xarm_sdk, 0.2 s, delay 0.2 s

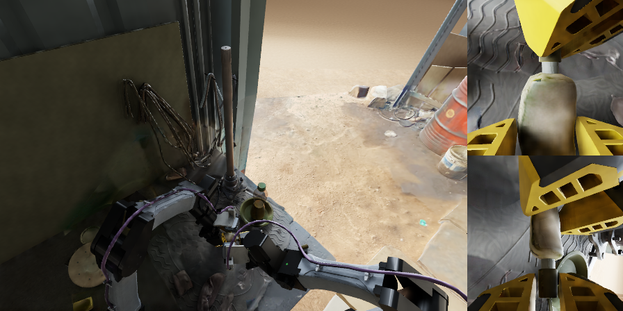R 244 -3 98, 63 45 -63, 68 7 73, 13. L 264 52 80, -25 -60 -76, -96 25 12, 38. Camera -95 25 867, 69 2 -73, 4 -100 2
right.set_servo_cartesian([244.2, -2.6, 98.3, 130.8, -15.1, 113.2])
right.set_gripper_position(116)
left.set_servo_cartesian([263.6, 51.8, 79.9, 171.0, -39.9, -98.7])
left.set_gripper_position(347)

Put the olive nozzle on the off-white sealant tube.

right.set_servo_cartesian([245.8, 4.1, 97.5, 130.3, -15.6, 113.4])
right.set_gripper_position(0)
left.set_servo_cartesian([264.1, 51.5, 80.9, 171.2, -40.2, -98.8])
left.set_gripper_position(0)
